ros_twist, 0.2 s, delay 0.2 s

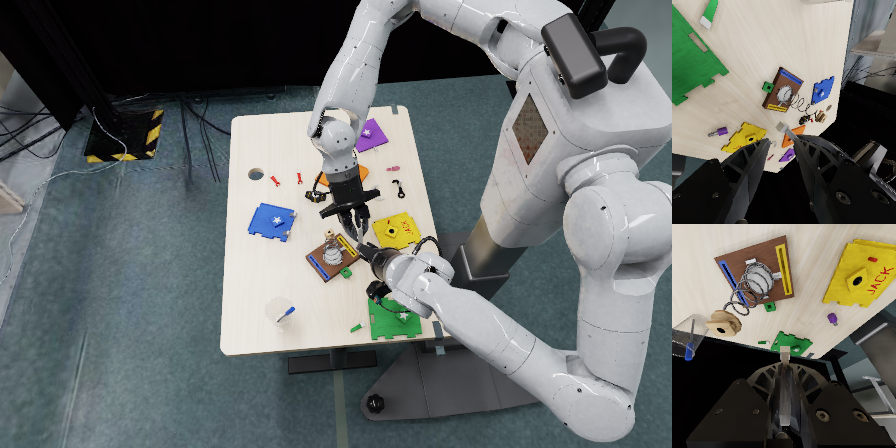R 334 -12 172, -20 56 -81, -94 -34 0, 9. L 313 38 177, 24 -62 -74, 77 -35 54, 29. Camera 428 470 1071, -4 -50 -86, -100 9 0

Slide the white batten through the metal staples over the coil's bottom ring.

right_twist: {linear: {x: 0.000, y: 0.000, z: 0.000}, angular: {x: 0.00, y: 0.00, z: 0.00}}
right_gripper: {position: 0.000}
left_twist: {linear: {x: -0.006, y: 0.004, z: 0.001}, angular: {x: 0.11, y: -0.47, z: -0.52}}
left_gripper: {position: 0.030}
